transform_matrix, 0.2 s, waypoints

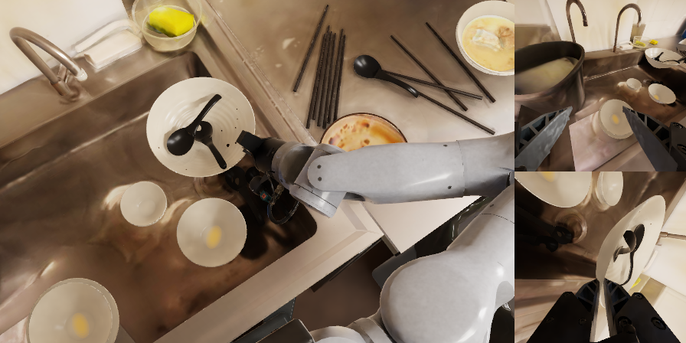R 411 -176 205, 72 18 -67, 53 48 70, 2. L 249 405 327, 75 -29 -60, -37 -93 -1, 78. Camera 87 -9 1111, 28 -16 -95, -51 -86 0
right matrix: -0.447 0.528 0.722 0.411 0.859 0.480 0.180 -0.176 -0.251 0.700 -0.668 0.205; gripper: 0.002
left matrix: 0.558 -0.365 0.745 0.249 -0.224 -0.931 -0.289 0.405 0.799 -0.005 -0.601 0.327; gripper: 0.078

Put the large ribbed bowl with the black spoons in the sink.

right matrix: -0.415 0.545 0.728 0.426 0.874 0.461 0.154 -0.156 -0.252 0.701 -0.668 0.185; gripper: 0.000
